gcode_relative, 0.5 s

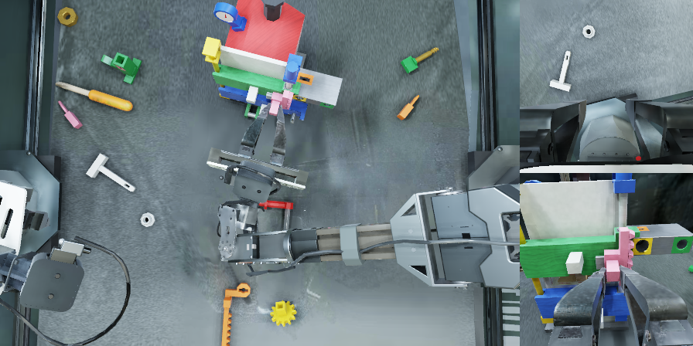R 142 -18 142, 97 -26 1, -26 -97 0, 11. L -43 294 220, 0 -1 -100, -96 28 0, 37. Camera 2 -2 719, 8 1 -100, -1 -100 -1

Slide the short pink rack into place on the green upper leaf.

T1 G91 G1 X1.0 Y4.4 Z-0.2 A0.0 B0.0 C0.0 S0.0
T2 G91 G1 X0.0 Y0.0 Z0.0 A0.0 B0.0 C0.0 S38.4
